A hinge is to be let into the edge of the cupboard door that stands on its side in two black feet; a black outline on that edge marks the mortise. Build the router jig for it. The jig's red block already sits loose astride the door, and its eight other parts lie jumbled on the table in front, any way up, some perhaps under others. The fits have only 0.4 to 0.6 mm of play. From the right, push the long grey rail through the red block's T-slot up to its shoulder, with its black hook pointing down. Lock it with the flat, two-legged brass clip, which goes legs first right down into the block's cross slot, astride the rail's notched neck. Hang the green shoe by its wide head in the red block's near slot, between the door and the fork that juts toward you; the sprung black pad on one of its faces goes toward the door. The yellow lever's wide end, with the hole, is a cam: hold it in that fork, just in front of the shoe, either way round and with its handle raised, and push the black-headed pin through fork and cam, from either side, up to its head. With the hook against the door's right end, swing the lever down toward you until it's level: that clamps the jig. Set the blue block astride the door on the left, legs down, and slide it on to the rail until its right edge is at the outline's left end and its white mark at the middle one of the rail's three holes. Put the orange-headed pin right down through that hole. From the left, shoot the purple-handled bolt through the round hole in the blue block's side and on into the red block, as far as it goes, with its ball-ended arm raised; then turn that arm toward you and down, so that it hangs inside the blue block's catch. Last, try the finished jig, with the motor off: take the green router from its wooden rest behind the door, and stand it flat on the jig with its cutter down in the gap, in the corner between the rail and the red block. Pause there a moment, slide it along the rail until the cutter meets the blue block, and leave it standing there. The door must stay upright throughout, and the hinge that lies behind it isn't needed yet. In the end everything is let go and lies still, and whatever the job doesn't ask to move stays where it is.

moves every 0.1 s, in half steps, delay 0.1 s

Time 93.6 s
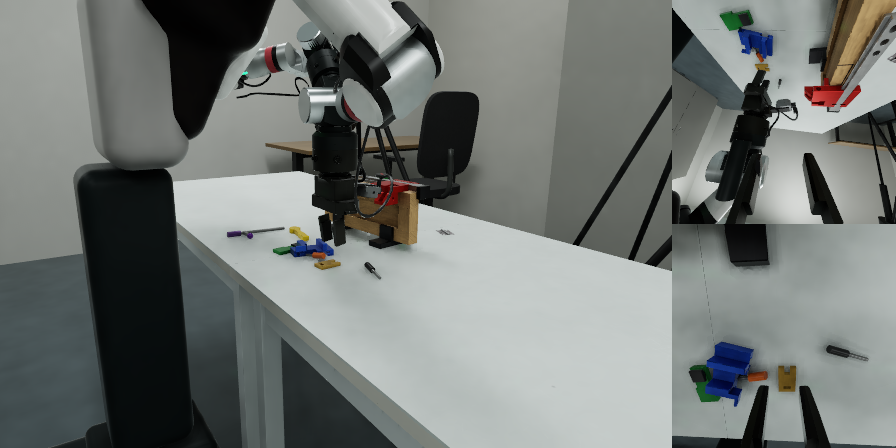C514 R497571492514598511557501418032e518493430 L503516532518582445586514549040e426477593

R509504493
R509504493
R506502494
R505502496
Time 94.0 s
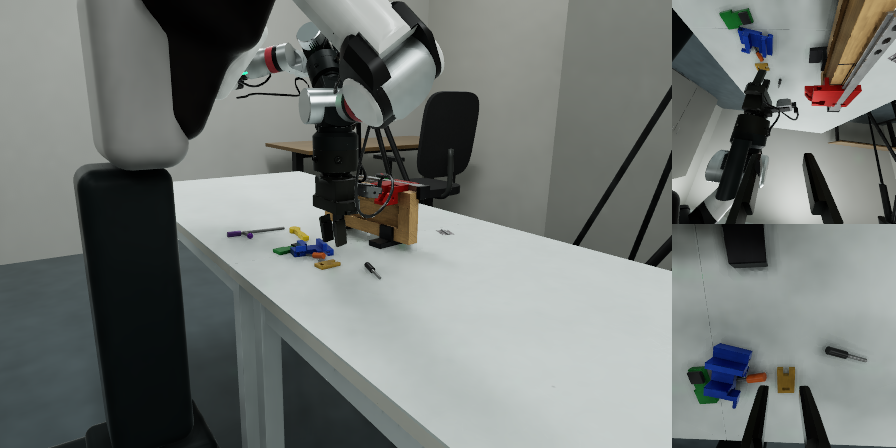C514 R498571492515598510557500418032e518493430 L503516532518582445586514549040e426477593

hold
hold
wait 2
R500508500
R502514501
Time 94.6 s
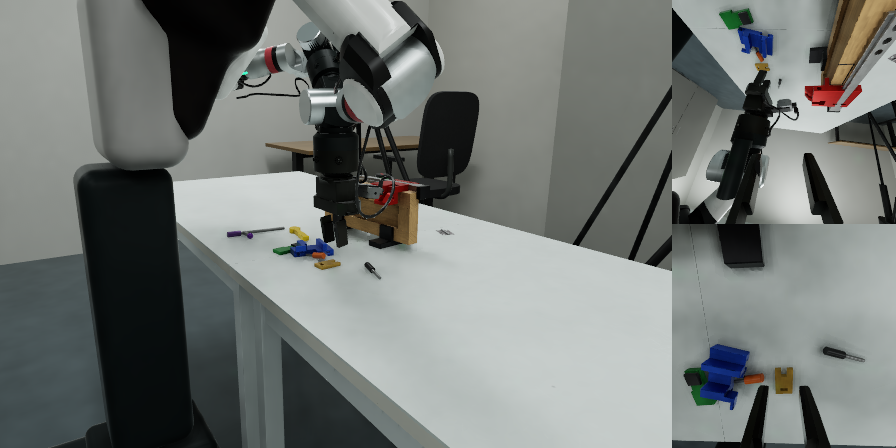C514 R499572491516598510556499417032e518494430 L503516532518582445586514549040e426477593

R500532500502498501500
R499546502502496501500
R498540499
R498528503
